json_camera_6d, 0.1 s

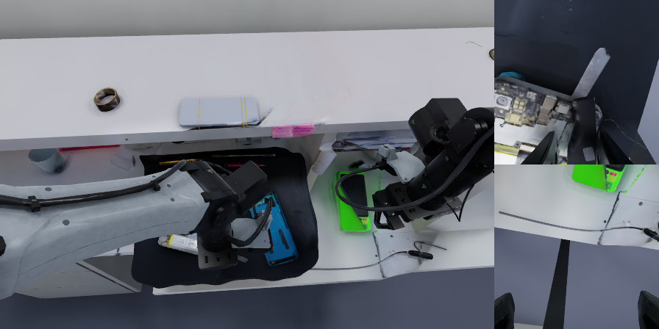R 289 100 507, -3 57 82, 96 -21 17, 82. L -55 178 537, 0 59 81, 15 80 -58, 28. Camera 570, 3 -56 -83
{"right": {"position": [0.289, 0.100, 0.507], "rotation": [-0.268, -0.797, 0.541, 0.963, -0.207, 0.172], "gripper": 0.082}, "left": {"position": [-0.055, 0.178, 0.537], "rotation": [0.989, -0.123, 0.087, 0.151, 0.800, -0.581], "gripper": 0.028}}

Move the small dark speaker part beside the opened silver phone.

{"right": {"position": [0.289, 0.100, 0.507], "rotation": [-0.268, -0.797, 0.541, 0.963, -0.207, 0.173], "gripper": 0.081}, "left": {"position": [-0.056, 0.180, 0.538], "rotation": [0.988, -0.118, 0.095, 0.151, 0.796, -0.587], "gripper": 0.023}}
